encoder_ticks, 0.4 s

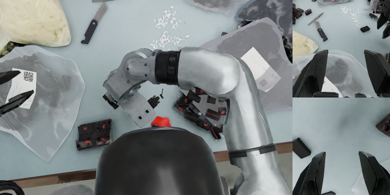R joints -109 -14 92 20 -22 -45 56, 222 68 62, 4 7 -100, -58 82 4, 43. L joints -37 104 -67 21 -95 -30 -76, 250 272 160, 47 -79 -39, -85 -52 2, 48. Camera 109 18 698, 16 -1 -99, -9 -100 0
803,1890,3096,2275,1802,1538,2685,43,1626,3237,1291,2282,962,1706,1186,48

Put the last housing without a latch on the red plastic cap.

851,1846,3066,2280,1912,1682,2802,44,1626,3237,1291,2282,962,1706,1186,49
